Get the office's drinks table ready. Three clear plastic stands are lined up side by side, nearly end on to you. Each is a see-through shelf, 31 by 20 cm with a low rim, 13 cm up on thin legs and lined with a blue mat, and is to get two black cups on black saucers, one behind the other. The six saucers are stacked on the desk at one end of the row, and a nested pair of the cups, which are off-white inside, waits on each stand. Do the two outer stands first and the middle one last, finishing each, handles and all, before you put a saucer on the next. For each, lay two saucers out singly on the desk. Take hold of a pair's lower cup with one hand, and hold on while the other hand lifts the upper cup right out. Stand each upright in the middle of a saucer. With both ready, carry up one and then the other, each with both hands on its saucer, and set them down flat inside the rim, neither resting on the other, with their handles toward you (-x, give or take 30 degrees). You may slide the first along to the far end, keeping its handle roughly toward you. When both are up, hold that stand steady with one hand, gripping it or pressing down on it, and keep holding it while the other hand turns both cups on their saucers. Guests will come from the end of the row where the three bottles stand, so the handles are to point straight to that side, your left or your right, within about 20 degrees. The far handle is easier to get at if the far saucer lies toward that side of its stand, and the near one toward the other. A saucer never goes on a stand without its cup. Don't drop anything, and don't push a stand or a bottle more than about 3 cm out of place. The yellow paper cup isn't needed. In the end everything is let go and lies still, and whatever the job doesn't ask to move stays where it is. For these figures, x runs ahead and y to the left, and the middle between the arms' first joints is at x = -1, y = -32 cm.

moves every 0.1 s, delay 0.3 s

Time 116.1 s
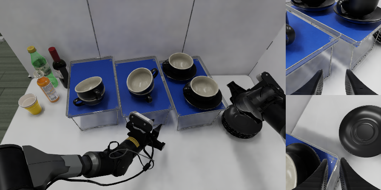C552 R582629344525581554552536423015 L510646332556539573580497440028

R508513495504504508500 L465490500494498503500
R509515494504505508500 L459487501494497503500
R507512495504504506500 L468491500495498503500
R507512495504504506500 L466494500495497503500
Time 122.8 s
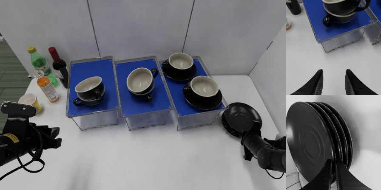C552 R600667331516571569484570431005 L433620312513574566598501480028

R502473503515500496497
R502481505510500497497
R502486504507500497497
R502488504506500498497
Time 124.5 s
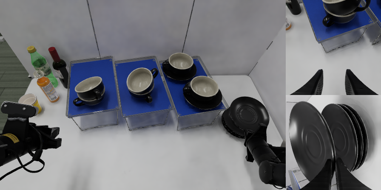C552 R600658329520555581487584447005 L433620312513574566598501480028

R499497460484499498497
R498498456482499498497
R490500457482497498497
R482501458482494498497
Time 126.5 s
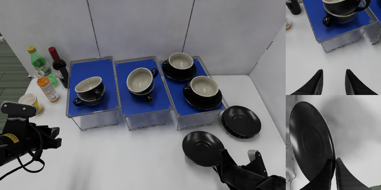C552 R557659299478584549532553422005 L433620312513574566598501480028

R457502500499485504497
R455503501500486504497
R453501503501486505497
R465500503501490504497
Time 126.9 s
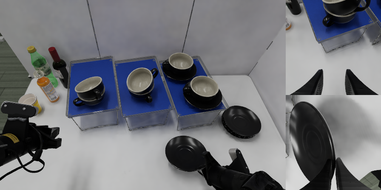C552 R545661297468585543542553426005 L433620312513574566598501480028

R465501504501491503497
R462502503501491503497
R455503503502489503497
R465501504502491503497
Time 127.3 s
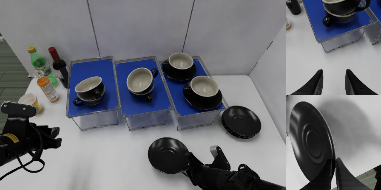C552 R531662298458582538549556434005 L433620312513574566598501480028

R464501504503494501497
R476502503501495503497
R470503504501494504497
R464503504502493504497
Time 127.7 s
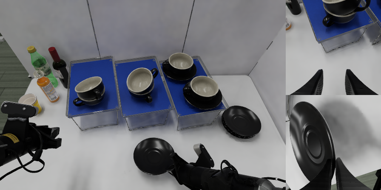C552 R519663299453580537555559440005 L433620312513574566598501480028

R467502504501494504497
R464502506503493504497
R461502508504493503497
R455503510505494503497
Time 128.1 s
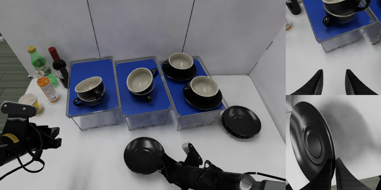C552 R511664300450578536556561445005 L433620312513574566598501480028

R465501508504496502497
R466501511505497502497
R464502515505497502497
R458503518506496502497
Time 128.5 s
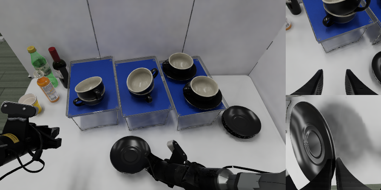C552 R499665302445575536558566451005 L433620312513574566598501480028

R468501514504497502497
R471503514504498502497
R472507515504498502497
R477515512503498502497
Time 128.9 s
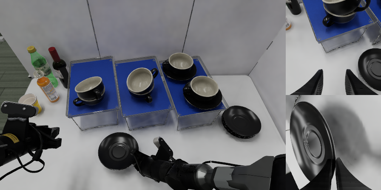C552 R487667307442572538558570458005 L433620312513574566598501480028

R485519507
R492520503
R495518502
R496510502
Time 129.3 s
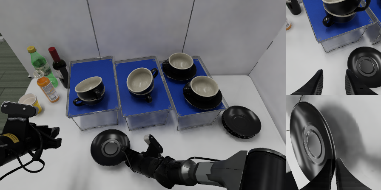C552 R481670310440570539558571460005 L433620312513574566598501480028

R496504501
R498503500
R499502500
R499502500500500499514
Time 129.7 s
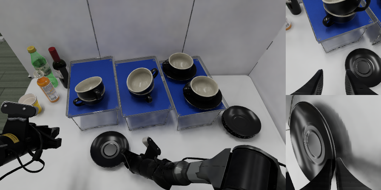C552 R480675311439569540557572461005 L433620312513574566598501480028

R499502500500500499511
R499503500499500499507
R502506498
R503506498
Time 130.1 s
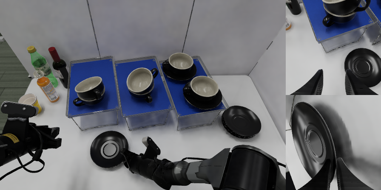C552 R479675311439568540557573462011 L433620312513574566598501480028

R503507498498500497500
R507501495
R511495493
R516487490
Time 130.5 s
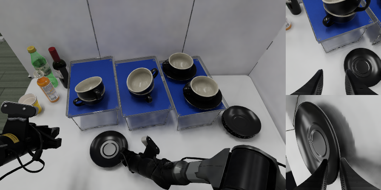C552 R479674311438567540556574462015 L433620312513574566598501480028

R519482487
R515487489
R510494493
R507499496
